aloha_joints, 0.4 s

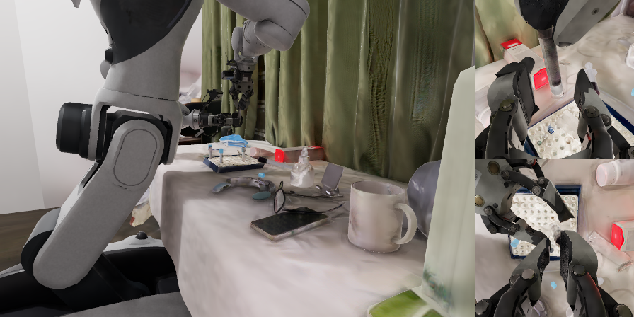R joints -20 -77 5 -97 -28 -5 72, 308 114 216, 1 37 -93, 100 -3 0, 10. L joints 108 -60 -62 -93 79 -6 36, 306 119 167, 80 -60 0, -60 -80 1, 37. Camera -143 -942 259, 38 90 -21, 92 -39 0
[1.880, -1.047, -1.087, -1.618, 1.385, -0.102, 0.635, 0.30, -0.354, -1.351, 0.087, -1.688, -0.494, -0.083, 1.257, 0.09]

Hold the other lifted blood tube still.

[1.879, -1.047, -1.087, -1.618, 1.385, -0.103, 0.635, 0.00, -0.352, -1.350, 0.087, -1.688, -0.494, -0.083, 1.256, 0.00]
